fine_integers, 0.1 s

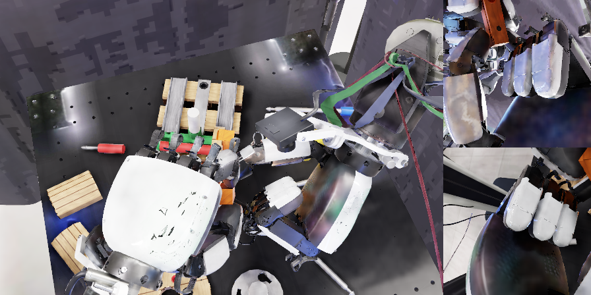R 402 0 172, 56 68 -48, 78 -22 59, 14, tips 33 89 69, 33 49 74, 25 75 6, 39 75 -6, 52 74 -22. L 381 -1 200, 16 -84 -52, 79 -21 58, 15, tips 24 -88 67, 22 -46 69, 23 -72 9, 39 -70 -3, 56 -67 -12. Camera 171 74 698, 47 -14 -87, -29 -96 0
40174,-32,17208,-18175,-19155,-15641,1438,3321,8924,6893,3335,4909,7431,2460,7476,618,3939,7506,-606,5219,7416,-2234,38145,-85,19977,18776,10395,-3773,1457,2364,-8754,6650,2243,-4603,6910,2274,-7220,878,3925,-7050,-317,5580,-6707,-1215

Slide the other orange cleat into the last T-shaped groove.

40184,-66,17189,-18184,-19163,-15627,0,3325,8935,6893,3335,4898,7435,2461,7477,619,3940,7506,-605,5217,7415,-2236,38159,-118,19961,18767,10408,-3789,0,2364,-8754,6650,2243,-4603,6910,2276,-7220,881,3925,-7050,-317,5580,-6707,-1216
